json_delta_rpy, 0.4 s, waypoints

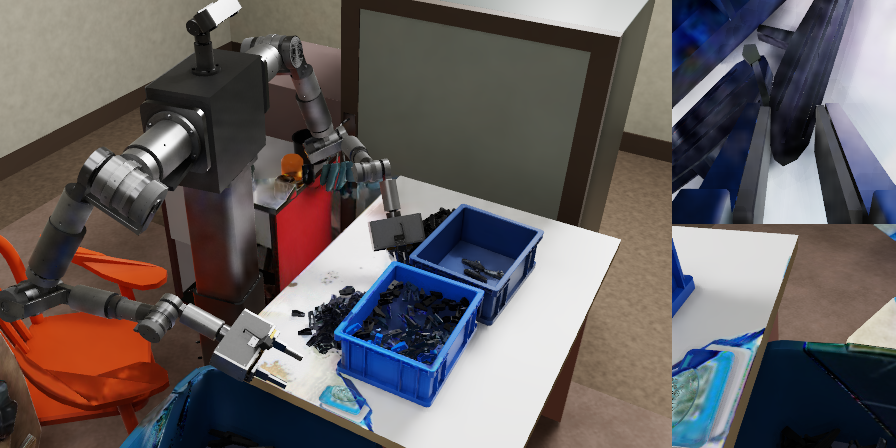R 380 -422 154, 94 -1 -33, -1 -100 0, 80. L 480 167 22, 36 -48 -80, -86 -50 -9, 13. Camera 874 -1473 1332, -28 78 -56, 94 34 0

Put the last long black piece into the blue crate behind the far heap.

{"right": {"position": {"x": 1.2, "y": -0.7, "z": 2.1}}, "left": {"position": {"x": -25.4, "y": 8.7, "z": 109.5}, "rotation": {"roll": 0.6, "pitch": -0.2, "yaw": 0.1}, "grip": 0.00}}
